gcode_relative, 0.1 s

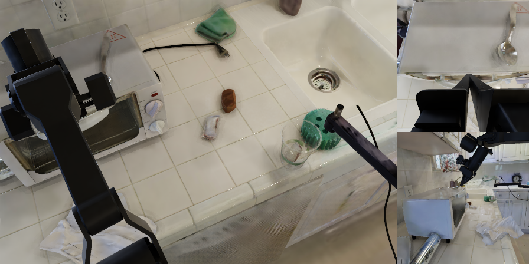R 497 93 241, 58 7 -81, 13 -99 1, 0. Camera -8 -22 808, 54 -16 -82, -32 -95 -2

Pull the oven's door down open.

G91 G1 X0.6 Y-0.1 Z-5.2 A-0.2 B0.7 C0.0 S0.0
